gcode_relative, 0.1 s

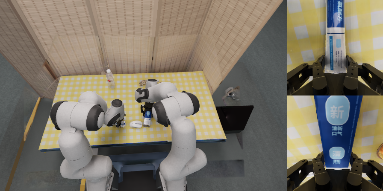R 429 -99 37, -42 7 -90, -17 -99 0, 52. L 374 132 18, 0 5 -100, 99 -14 -1, 44. Camera -147 -16 1242, 54 -4 -84, -3 -100 2

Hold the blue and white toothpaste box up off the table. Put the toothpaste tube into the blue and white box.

T1 G91 G1 X0.2 Y-6.4 Z10.0 A0.1 B0.0 C-1.7 S52.0
T2 G91 G1 X2.2 Y-0.6 Z11.9 A-0.1 B-0.1 C-3.1 S4.1
